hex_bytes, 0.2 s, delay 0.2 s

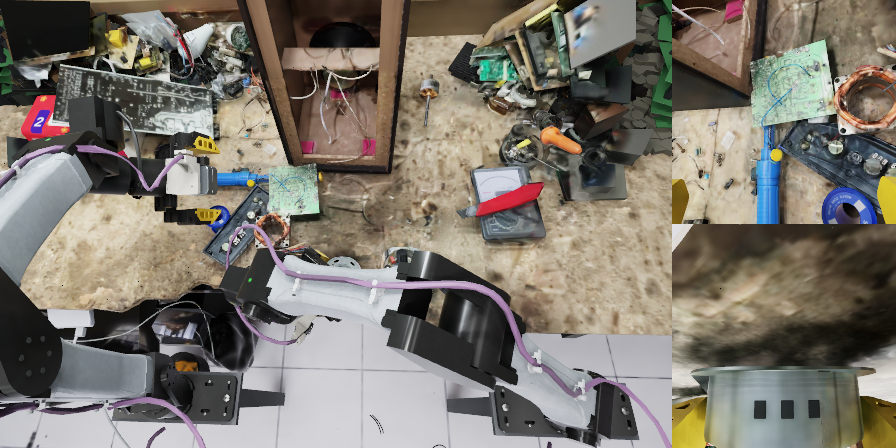R -40 696 208, 39 81 44, -75 0 66, 71. L -249 574 343, 65 69 30, -1 41 -91, 92. Camera 726, -6 91 41, 100 7 0

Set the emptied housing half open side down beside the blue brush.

8028038037F88027FD152800800800800800800010
